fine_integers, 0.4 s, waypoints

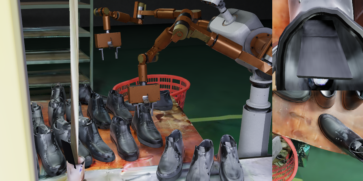R 575 -448 312, -3 17 -99, 98 21 1, 84. L 497 92 141, -1 18 -98, 100 1 -1, 63. Camera 955 1687 847, -24 -91 -33, -97 25 0
57468,-44824,31200,-18837,-23424,-1712,8400,49688,9227,14093,-21112,-21297,-1830,6323

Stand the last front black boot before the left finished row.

57467,-44828,31191,-18849,-23355,-1561,8400,49741,9243,13581,-21025,-21395,-1823,2268
